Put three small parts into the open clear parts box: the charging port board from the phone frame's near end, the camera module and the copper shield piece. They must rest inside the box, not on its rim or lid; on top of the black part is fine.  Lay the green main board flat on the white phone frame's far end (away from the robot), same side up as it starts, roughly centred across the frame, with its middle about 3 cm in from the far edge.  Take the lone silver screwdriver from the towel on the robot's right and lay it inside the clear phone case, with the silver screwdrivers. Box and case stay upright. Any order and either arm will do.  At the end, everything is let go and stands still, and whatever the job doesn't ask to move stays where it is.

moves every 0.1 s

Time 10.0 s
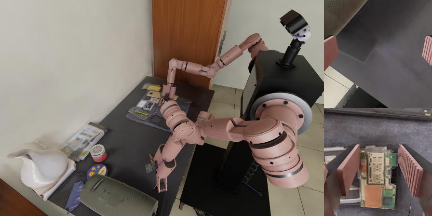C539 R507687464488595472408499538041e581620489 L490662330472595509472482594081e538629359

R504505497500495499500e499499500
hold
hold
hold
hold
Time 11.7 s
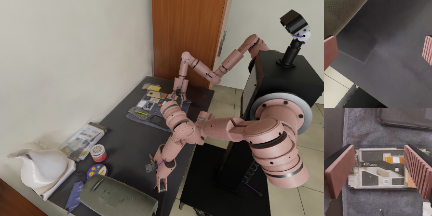C539 R525671459485591462407499536052e591632486 L490662330472595509472482594081e538629359

hold
hold
R507510498e508508497
R522530494e526524492
R535543491e539533487
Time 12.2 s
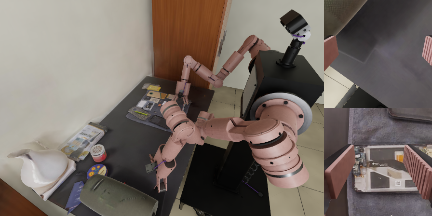C539 R531679457485591462407499536052e596637484 L490662330472595509472482594081e538629359

R531535492e534525489
R515516496e516510495
R503503499
hold
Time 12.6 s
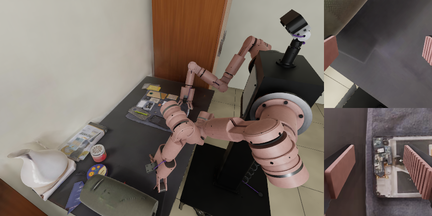C539 R537686456486591461407501536052e604643482 L490662330472595509472482594081e538629359

hold
hold
R499500500501499500478
R499501499501499500478
R498500499500498500486
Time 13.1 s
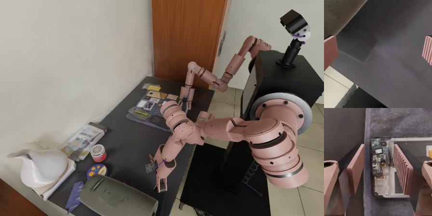C539 R536686456486591462406500535030e603642482 L490662330472595509472482594081e538629359

R498501499
R498501499500498500500
R498501499
R498500499
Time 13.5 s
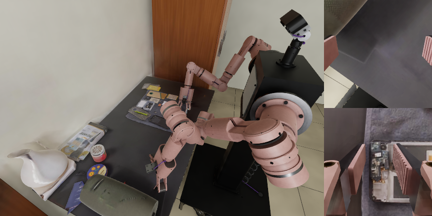C539 R536686455487591461406500533030e603642482 L490662330472595509472482594081e538629359

R499501499
R500502500
hold
R500502500
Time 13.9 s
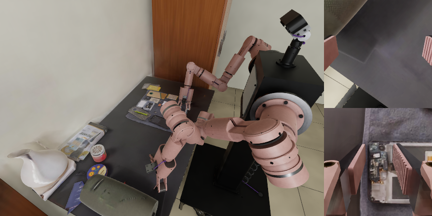C539 R535687455486591461406500533030e602642482 L490662330472595509472482594081e538629359

R500503500
R500502500
R500502500
R500502500
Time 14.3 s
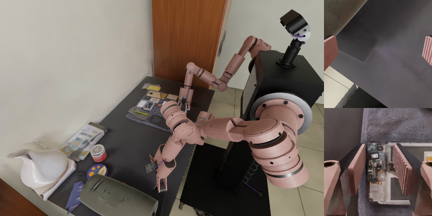C539 R535687455486591461406499533030e603642482 L490662330472595509472482594081e538629359

hold
R500502500
R500503500
R500500500
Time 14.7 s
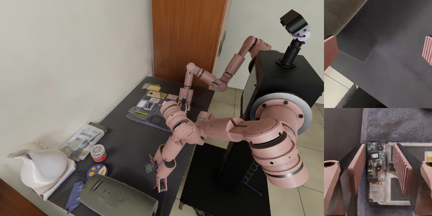C539 R535687454486591461406499533030e603642482 L490662330472595509472482594081e538629359

R500500500
hold
R500500500
R500498501
R500499501
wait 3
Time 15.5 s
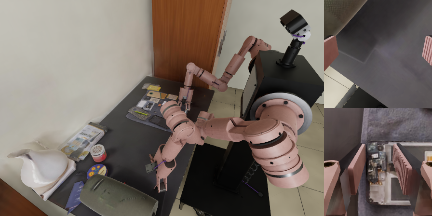C539 R535687455486591461405499533030e603642482 L490662330472595509472482594081e538629359

R500500500500500500486
R500500500500500500486
R501500500500500500490
hold
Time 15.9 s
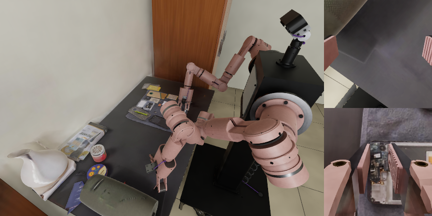C539 R535687455486591461405499533020e603642482 L490662330472595509472482594081e538629359

hold
hold
R500500500500500500507
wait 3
R500492500
R500484500
R483477509500509500500
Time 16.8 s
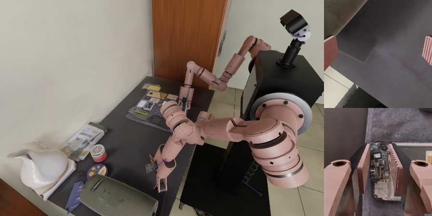C539 R535684456486591462406500535020e601641482 L490662330472595509472482594081e538629359

R466472518500517501500
R464472519499519501500
R468475517499519501500
R483486509500510501500
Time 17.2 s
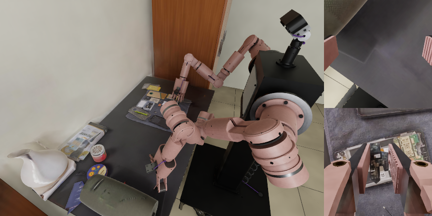C539 R521673463475591466419499558020e594634481 L490662330472595509472482594081e538629359

R495496502
hold
hold
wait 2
R497500501500501500500e499499501
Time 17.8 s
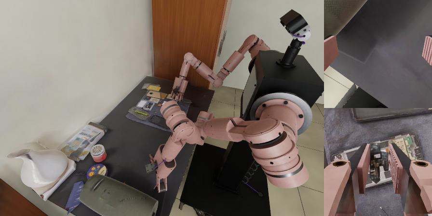C539 R520673463475591467419499559020e593633482 L490662330472595509472482594081e538629359

R489501504500504500500e496497503
R480503507500507499500e492493507
R471503511501510499500e488489510
R463503515501513499500e485486512
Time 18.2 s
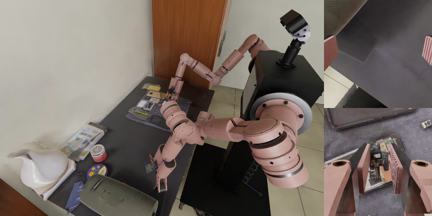C539 R510674467472591470427500569020e589630484 L490662330472595509472482594081e538629359

R459504518501516500500e484483514
R457503521501517500500e483481515
R457502523501518500500e482478516
R459500525500518501500e483477516
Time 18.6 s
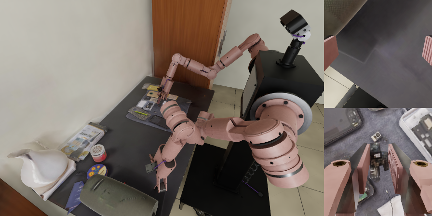C539 R492676476465591479448499586020e582622491 L490662330472595509472482594081e538629359

R463500526500518501500e485477515
R467499525499517501500e487477513
R472497523499515502500e489479512
R478497520499513502500e492483510
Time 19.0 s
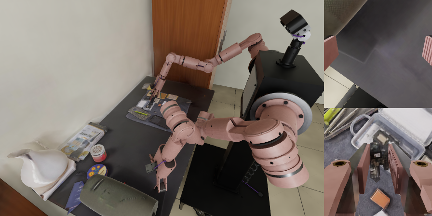C539 R478676486459590488471500596020e577613496 L490662330472595509472482594081e538629359

R485498516499509501500e494486507
R492498509500506501500e496491504
R497498503e499497502
R499500501
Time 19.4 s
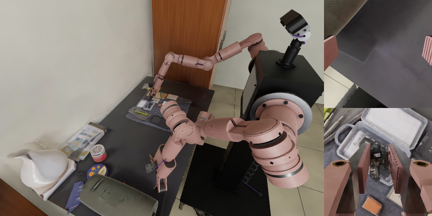C539 R475675490457590491478499598020e576610498 L490662330472595509472482594081e538629359

hold
hold
hold
R498510500499499501500e501503500
R495529500499499503500e504511499
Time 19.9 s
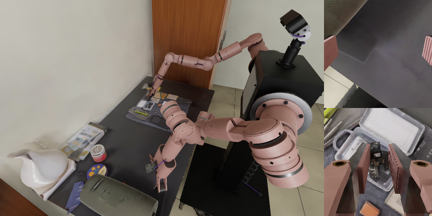C539 R473677490455589491478499598019e576611498 L490662330472595509472482594081e538629359

R497533500e505513499
R501518500e502505499
R500504500
hold
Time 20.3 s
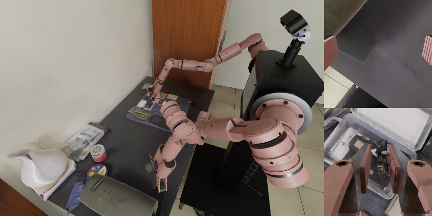C539 R473685490455589490478500598017e577614498 L490662330472595509472482594081e538629359

hold
hold
hold
R500499500500500500527
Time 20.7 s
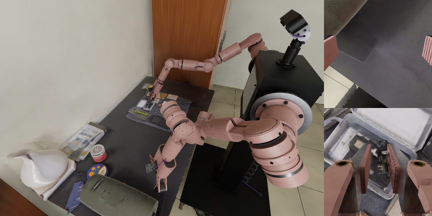C539 R473685490455589490478500598021e577613498 L490662330472595509472482594081e538629359

R500499500500500500527
R500491500500500500518
R500483500
R507479488500508502500
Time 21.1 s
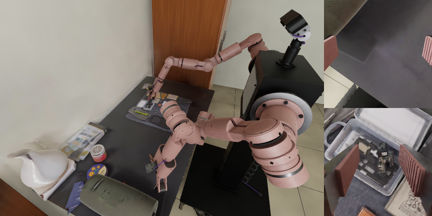C539 R474679490454588491481500598043e577614496 L490662330472595509472482594081e538629359

R515478476500516503500
R517482472500518503500
R514483476500518503500
R508490485500509502500
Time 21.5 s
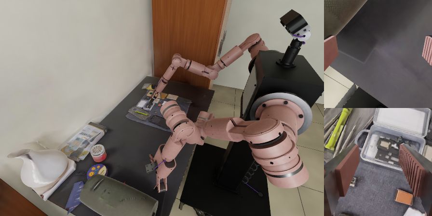C539 R479672480449586503505500600043e583621485 L490662330472595509472482594081e538629359

R502497494
hold
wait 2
R501501499500501500500e500500500
R502505497500504500500e502503501
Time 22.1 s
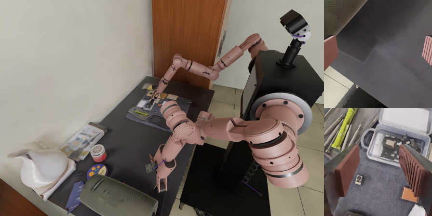C539 R480672479449586504507500600043e584622484 L490662330472595509472482594081e538629359

R503510493501506501500e504506503
R505514490502508503500e507510504
R508518489502509503500e509512505
R511521487501509503500e509512505
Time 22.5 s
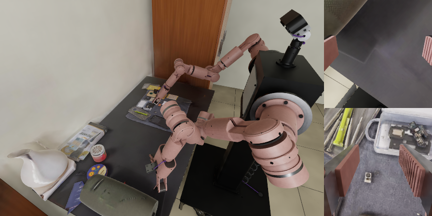C539 R482678474447584512521499598043e586625485 L490662330472595509472482594081e538629359

R511521487501508504500e509512506
R511521488501506504500e508511506
R509517491500505503500e507509505
R506510495500503502500e504505503
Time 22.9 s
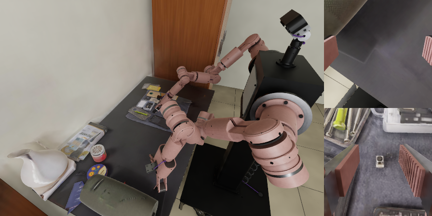C539 R486685470444581517530500596043e589629487 L490662330472595509472482594081e538629359

R503504499e502502502
hold
hold
hold
hold
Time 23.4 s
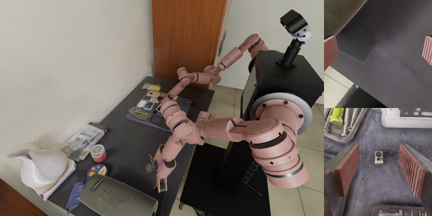C539 R487686470444581518530500595043e590630488 L490662330472595509472482594081e538629359

R500500499500500499476
R500501499500501499476
R500501499500501500484
R500502500
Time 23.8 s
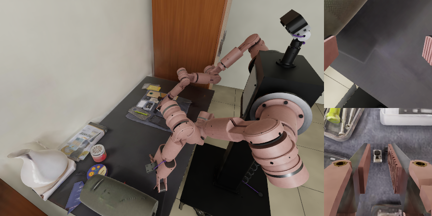C539 R487687470444581518531500595019e589629487 L490662330472595509472482594081e538629359

R500503500
R500502500
R500502500
R500503500
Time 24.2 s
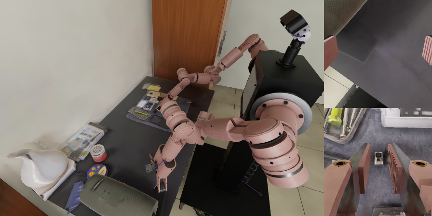C539 R487687470444581518531500595019e589629487 L490662330472595509472482594081e538629359

R500503500
R500503500
R500503500
R500502500
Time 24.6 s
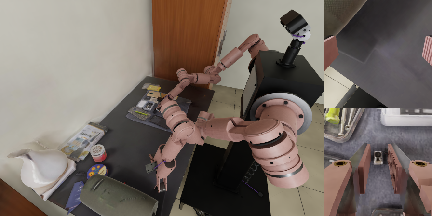C539 R487688470444581518531500595019e590630487 L490662330472595509472482594081e538629359

R501503500
R501503500
R500500500
R500500500
